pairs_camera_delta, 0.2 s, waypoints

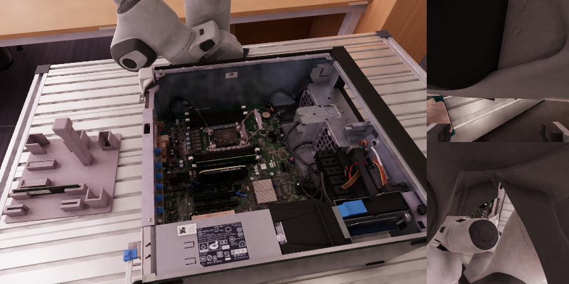R 19 -156 692, 63 41 65, 77 -41 -49, 77. Camera 510, -1 -59 -81

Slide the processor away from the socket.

position x=+5 y=+0 z=+2 rotation rx=+0.0 ry=+0.1 rz=-0.2 grip=+1
